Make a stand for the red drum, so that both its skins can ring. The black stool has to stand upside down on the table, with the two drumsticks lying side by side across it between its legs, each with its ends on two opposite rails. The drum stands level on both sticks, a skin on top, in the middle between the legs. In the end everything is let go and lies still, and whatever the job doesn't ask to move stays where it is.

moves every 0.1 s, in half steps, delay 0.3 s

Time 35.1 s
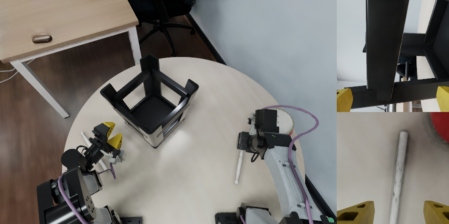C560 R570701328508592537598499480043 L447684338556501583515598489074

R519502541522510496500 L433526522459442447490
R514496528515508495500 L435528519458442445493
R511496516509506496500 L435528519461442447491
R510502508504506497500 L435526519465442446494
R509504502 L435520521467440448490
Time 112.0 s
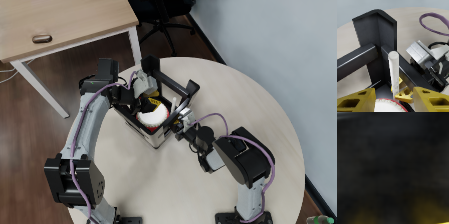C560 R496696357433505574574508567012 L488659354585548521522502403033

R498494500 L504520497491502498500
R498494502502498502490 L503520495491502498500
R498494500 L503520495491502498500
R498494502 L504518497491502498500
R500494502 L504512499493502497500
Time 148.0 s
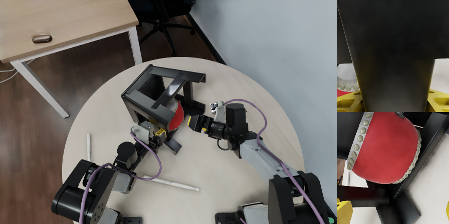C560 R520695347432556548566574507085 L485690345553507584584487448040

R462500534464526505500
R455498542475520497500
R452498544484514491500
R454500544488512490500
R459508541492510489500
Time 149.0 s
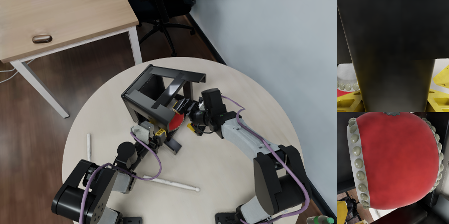C560 R506696355437567538557574464093 L485690345553507584584487448040

R494516520503506495500
R497516517505506497500
R501518514505504497500
R502524510504504497500
R506528507
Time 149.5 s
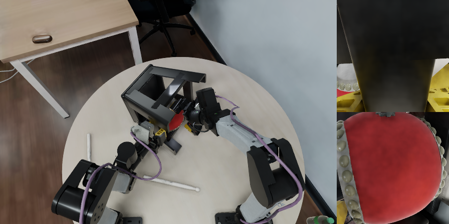C560 R504699357439570537558572462093 L485690345553507584584487448040

R509530504
R514532499499504496500
R519534492497504495500
R524534489496504493500
R529534484494504491500
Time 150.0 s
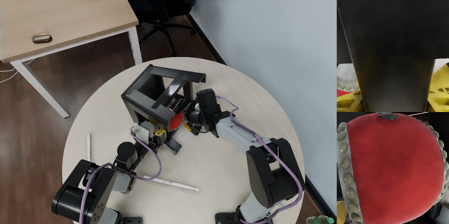C560 R504700357437567539557574464094 L485690345553507584584487448040

R531534481492504489500
R533536481492504489500
R531536481492504489500
R532536479492504489500
R529536482491504487500
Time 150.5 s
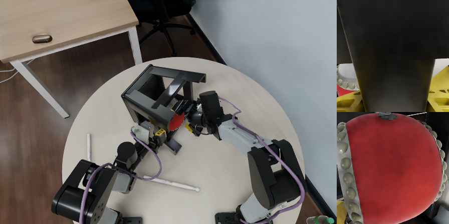C560 R505700356436565540555576466094 L485690345553507584584487448040

R525534485491504487500
R520534488491506487500
R520534488492506489500
R520534488490506490500
R518534488490506490500
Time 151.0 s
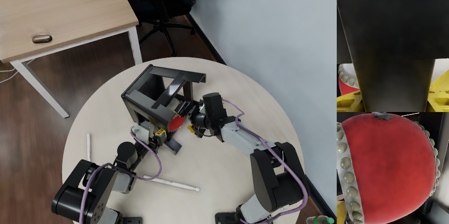C560 R507701355435565540556576467094 L485690345553507584584487448040

R516532489490504490500
R516532489490504490500
R516532489490504490500
R514528491492506489500
R514528491492506489500
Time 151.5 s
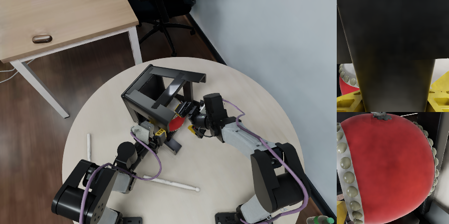C560 R508701355435565541556576467094 L485690345553507584584487448040

R513528491492506491500
R511528494490504492500
R511528494490504492500
R511528494490504492500
R511528494490504492500
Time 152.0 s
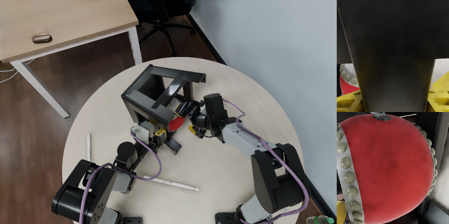C560 R508701355436565541556576467094 L485690345553507584584487448040

R511528494490504492500
R511528494490504492500
R511528494490504492500
R511528494490504492500
R511528494490504492500
R513530491490504492500
R512534489490504492500
R514536489490504490500
R518540486490504490500
R521542483490506490500
R525544481490506490500
R526544478488506490500
R526544478486504491500
R528544478486504491500
R531546473484504491500
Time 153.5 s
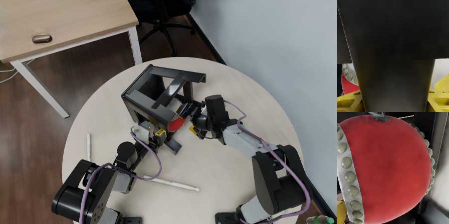C560 R509701354436564542556577468094 L485690345553507584584487448040

R535544470484504491500
R536544468482504491500
R536544468482506489500
R534544469480506490500
R536544466480504492500
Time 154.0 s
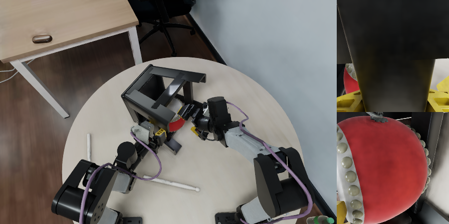C560 R511701353436563544556577470094 L485690345553507584584487448040

R536542466480504492500
R538542464480504492500
R534538465480504492500
R532538467482504491500
R530536467482504493500
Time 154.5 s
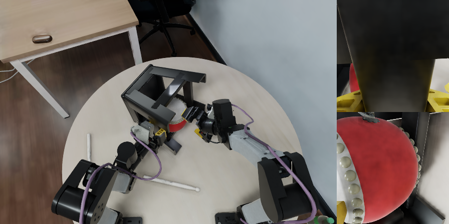C560 R515702351437564544557577470094 L485690345553507584584487448040

R527534470483504495500
R525532471485502495500
R512516481489500498500
R493470514510494508500
R480450533521494512500
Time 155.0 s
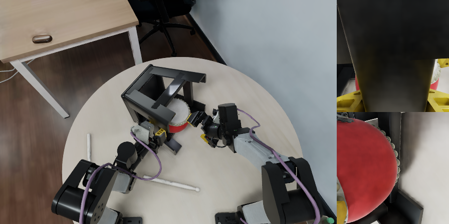C560 R522708345442571540559570461094 L485690345553507584584487448040

R477446537523494514500
R475446540524492516500
R473444538524492516500
R473444538524492516500
R477448537523494514500
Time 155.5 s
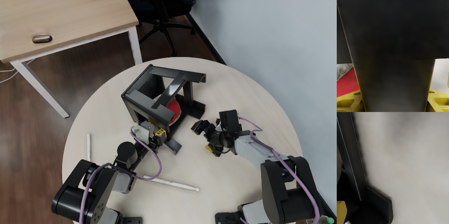C560 R526714339447578533562562453094 L485690345553507584584487448040

R482456532520496510500
R488470521514498507500
R494486509507498505500
R498496502
hold
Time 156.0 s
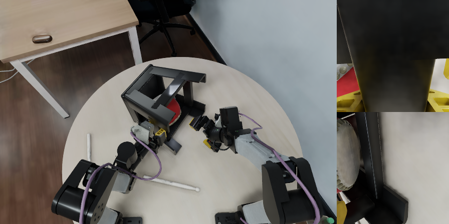C560 R523708344442572538560569460094 L485690345553507584584487448040

hold
R502504500
R502504500
R502504500
R502504500
R502504500
R502504500
hold
R502502500506502507489 L500500500500500500535
R504500499512500518489 L500500500500500500535
R504498497518500527484 L488500482500500500530
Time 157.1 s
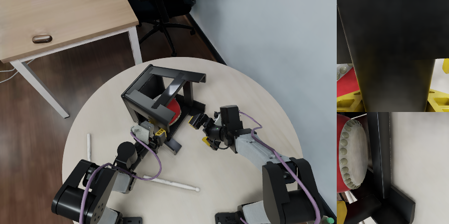C560 R522707344440570539559572462094 L485690345553507584584487448040

R501496494519500533489 L479460466515502493500
R493486497524498536483 L462442463518502490500
R490478502526496538488 L453432471518502490500
R491478504526496538483 L436440486507500493495
R493482504524496538489 L423460493493502497495
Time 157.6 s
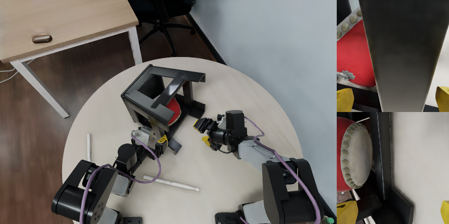C560 R524708344434560544550580466071 L482701341550522584586486452073

R492486500521496534483 L408486500474498501490
R494482499523496532488 L404502509458498504493
R492480500520496527493 L411508516448496504489
R493480497517496521500 L414512518442494506492
R495484495511496514500 L423514514438492506489
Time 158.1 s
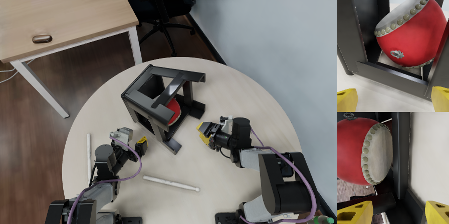C560 R524707345424540551533592478044 L461700339540533586592483464064

R496490493506498509500 L423518512434488507492
R498498490501498506500 L419512512435486509491
R498506488 L413508514435482513495
R498510488 L409504512436480515500
R498512490 L408500509434480517500
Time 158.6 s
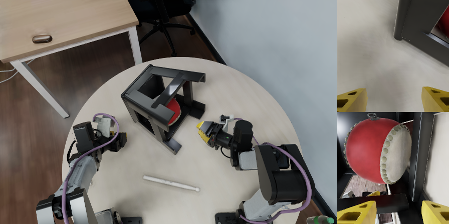C560 R524703346420527554524596487040 L441706343530570565595476482047

R499508494 L403498505435480519500
R499504496 L400498502435478519500
L404500497437478519500
L409500492437480519500
L423496491447480519500
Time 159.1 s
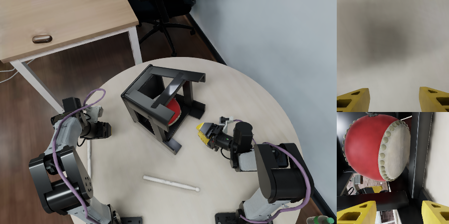C560 R523704345419526553522596486040 L424711345517595526598482503044

L433492491455482517500
L453488491470484514500
L465486497484484511500
L478484502496486509500
L484484513504486507500
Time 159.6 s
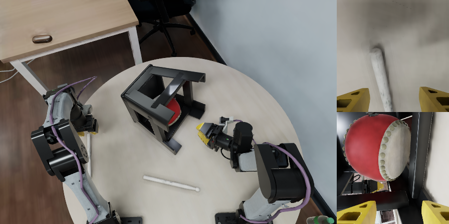C560 R523704345419526553522596486040 L408714345506599487599496513044

L486486523510488508500
L487490527512488508500
L488490529514488507500
L488490529514488507500
L490492529513490505500
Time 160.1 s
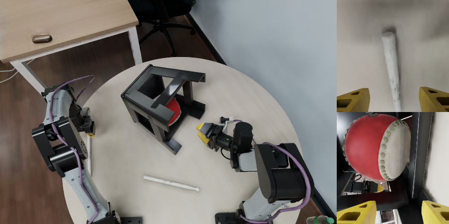C560 R523704345419526553522596486040 L406713341505597476599499515044

L491494524511494504500
L493498518509496502500
L498500509
hold
hold
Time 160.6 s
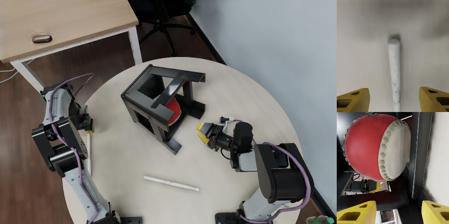C560 R523704345419526553522596486040 L405712344503598480598501519044

hold
L503500495
L503500495
L503500495
L503500495
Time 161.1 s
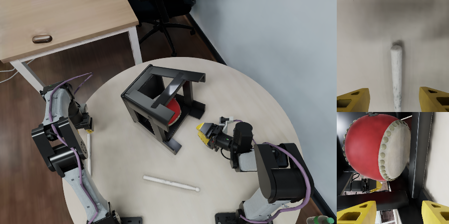C560 R523704345419526553522596486040 L404712345502598482598502520044

L504498497
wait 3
L500518498494500499500
L499540496487500497500
L499556496483500497491
L499566496483500497491
L498554500487500498495
L497540507
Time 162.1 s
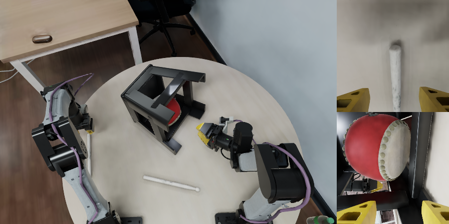C560 R523704345419526553522596486040 L405715344503598480598501520042

L496528509
L496524509
L497520507
L499520504
L498518502
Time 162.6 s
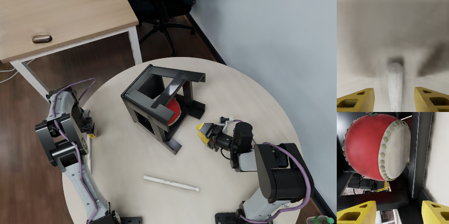C560 R523704345419526553522596486040 L405722344506597475598499520035

L500518500
L500518500
L500518500
L500516500
L498508500
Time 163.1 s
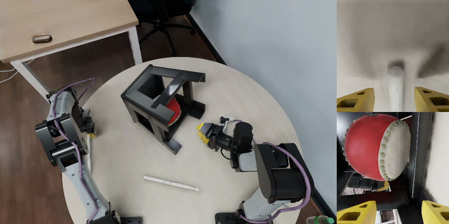C560 R523704345419526553522596486040 L405722344505597475598500520035

hold
L498498502
hold
hold
hold
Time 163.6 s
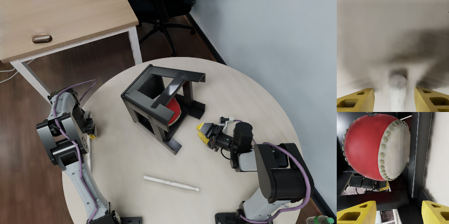C560 R523705345419526553522596486040 L405725344505596473598500521035

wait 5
L498498502502500500473
L498498502502500500473
L500498502502500500487
hold
hold
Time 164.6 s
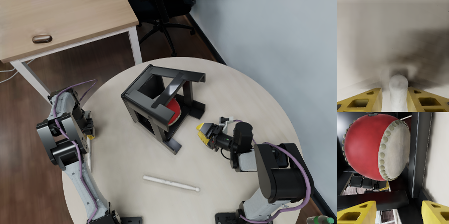C560 R523705345419526553522596486040 L404725344505596473598501521017

hold
L500474502
L502450502
L511420506508504500490
L522396506510506500490
L541372510520512498504
L553356522530516498500
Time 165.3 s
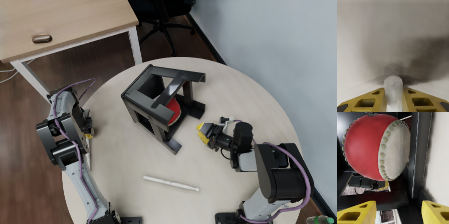C560 R523705345419526553522596486040 L404723345504597475598501521013

L566348525538520496490
L571348526544522495490
L573352526546524495504
L573354526548526496500
L575354526550526496500
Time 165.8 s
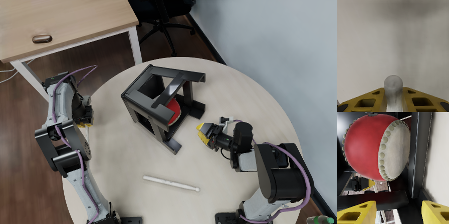C560 R523705345419526553522596486040 L411701350502600491599500514013

L577352525553526497490
L576350523555526497490
L575350526556528497504
L575348528558528496500
L575346530561528498500
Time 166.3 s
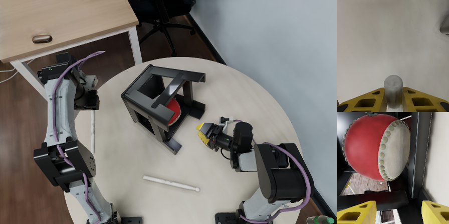C560 R523705345419526553522596486040 L424675356503598520600497498012

L579346529565530497490
L581344526567530497490
L583340526569530496504
L584336530571530496500
L593340534572532492500
